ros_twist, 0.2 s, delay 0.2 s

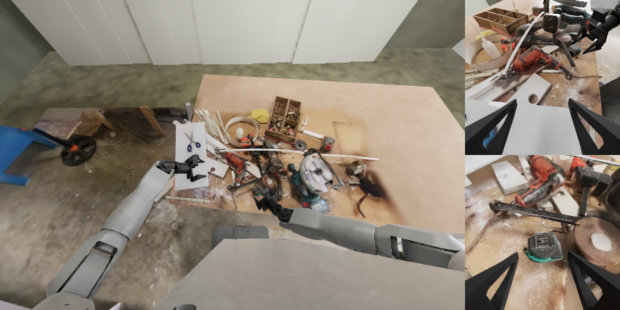R 348 -102 40, 66 43 -61, 55 -83 1, 84. L 471 229 149, 18 -79 -58, -98 -20 -3, 88. Base. Camera 163 58 949, 44 1 -90, 0 -100 -1

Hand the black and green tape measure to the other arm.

right_twist: {linear: {x: 0.004, y: 0.007, z: -0.018}, angular: {x: 0.00, y: 0.00, z: 0.00}}
right_gripper: {position: 0.085}
left_twist: {linear: {x: -0.067, y: -0.223, z: 0.046}, angular: {x: 0.10, y: 0.07, z: -0.91}}
left_gripper: {position: 0.088}
cmd_vel: {linear: {x: 0.000, y: 0.000}, angular: {z: 0.00}}
